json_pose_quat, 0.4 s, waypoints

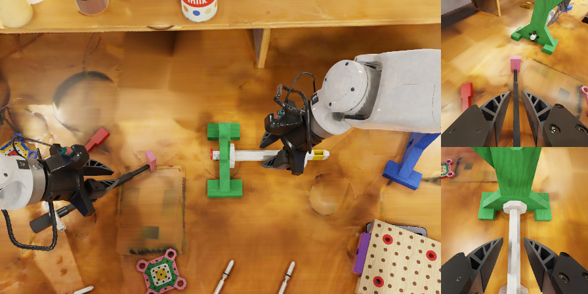R 417 -72 38, -1 49 -87, 100 0 -1, 39. L 370 242 56, 32 -54 -78, -85 -52 1, 29. Camera 94 39 784, 42 -1 -91, -4 -100 0
{"right": {"position": [0.417, -0.072, 0.038], "rotation": [0.183, -0.685, -0.683, -0.176], "gripper": 0.039}, "left": {"position": [0.370, 0.242, 0.056], "rotation": [0.168, 0.824, -0.459, 0.285], "gripper": 0.029}}

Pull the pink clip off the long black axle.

{"right": {"position": [0.428, -0.084, 0.111], "rotation": [0.179, -0.690, -0.679, -0.175], "gripper": 0.046}, "left": {"rotation": [0.167, 0.824, -0.459, 0.286]}}
